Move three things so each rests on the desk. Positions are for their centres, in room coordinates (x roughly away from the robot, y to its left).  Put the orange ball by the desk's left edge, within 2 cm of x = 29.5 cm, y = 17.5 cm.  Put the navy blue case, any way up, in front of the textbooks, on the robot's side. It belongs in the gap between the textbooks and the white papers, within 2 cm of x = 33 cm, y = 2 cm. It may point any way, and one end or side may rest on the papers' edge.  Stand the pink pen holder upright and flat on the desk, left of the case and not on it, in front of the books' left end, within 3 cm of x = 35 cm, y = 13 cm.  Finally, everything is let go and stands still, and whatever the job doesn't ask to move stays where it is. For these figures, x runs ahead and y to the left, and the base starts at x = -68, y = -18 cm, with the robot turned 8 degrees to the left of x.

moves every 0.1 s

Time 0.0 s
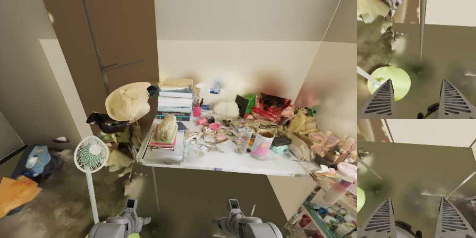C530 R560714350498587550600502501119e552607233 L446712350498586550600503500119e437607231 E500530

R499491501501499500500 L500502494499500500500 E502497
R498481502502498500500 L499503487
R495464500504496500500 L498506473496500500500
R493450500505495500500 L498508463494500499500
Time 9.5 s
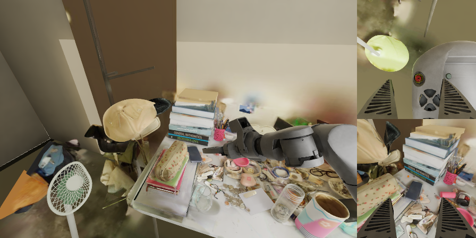C531 R539614374471564571592499538119e599599264 L440732280500598518600500501119e432602199 E500530

B521492506
B521491507
B521491507
B521491507
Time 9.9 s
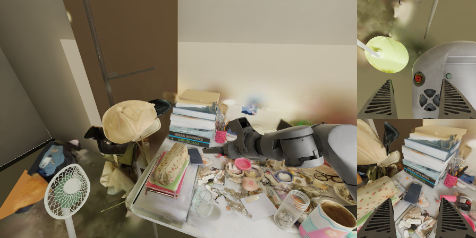C531 R543610377471564571592499539119e604595268 L444728282499598518600500502119e437598201 E500530

B520491507
B520492506
B520492506
B520492506
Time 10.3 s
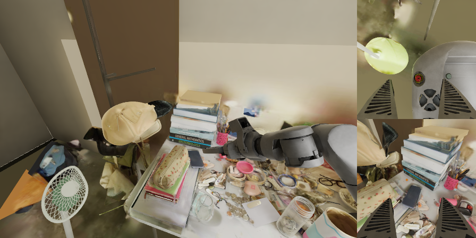C531 R542610373471564571592499538119e603595264 L443729279499598518600500501119e436599198 E500530

B521491507
B521491507
B521491507
B521491506
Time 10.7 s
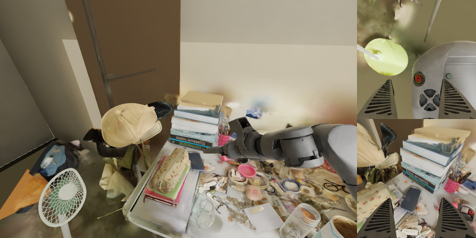C531 R542607376472564571593499538119e602592266 L443725282500598518600500500119e434595201 E500530

B520492507
B520492507
B520492507
B520491506
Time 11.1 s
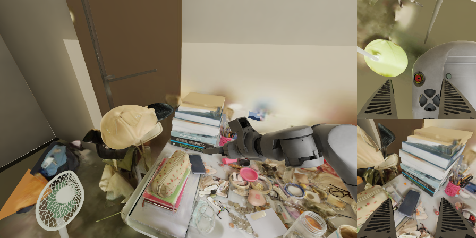C531 R540609375471564571592499539119e601594265 L441727280499598518600500501119e434597199 E500530

B521491506
B521491506
B521491507
B521491507
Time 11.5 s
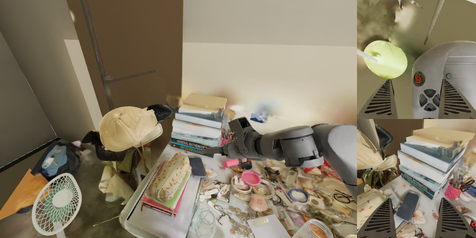C530 R542610375472564571593499537119e602595265 L443729282500598518600500500119e434599201 E500530

B516493505
B511495503
B506496501
hold
